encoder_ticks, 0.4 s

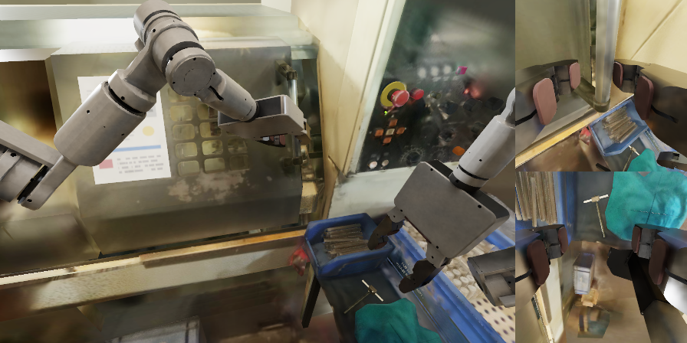R joints 161 -75 59 108 82 -139 -31, 411 -336 236, 5 11 -99, -95 -29 -8, 101. L joints -13 92 142 68 -57 -86 125, 693 -103 433, 67 -42 -61, -32 -91 28, 58. Torso joints 314. Base. Camera 58 1 797, 80 0 -60, 0 -100 0
3883,1196,2721,3280,2980,465,1693,101,1898,3100,3669,2825,1396,1073,3474,58,314,0,0,2048

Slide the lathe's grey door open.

3883,1196,2721,3280,2980,465,1693,101,1898,3080,3661,2854,1390,1040,3459,57,314,0,0,2048
